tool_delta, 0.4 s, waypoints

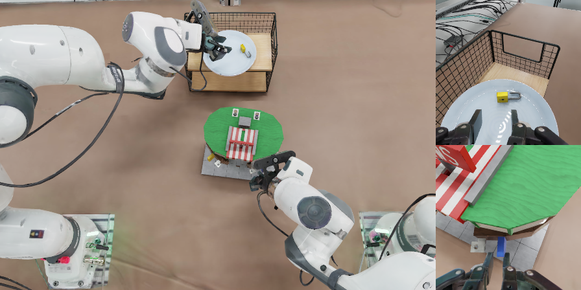R 118 946 223, -14 88 45, 96 1 29, 14. L -1 836 629, 69 64 33, 43 0 -90, 36. Camera 1065, -3 95 32, 100 3 0

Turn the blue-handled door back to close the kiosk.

R512493500490510513501 L500500500500500500499
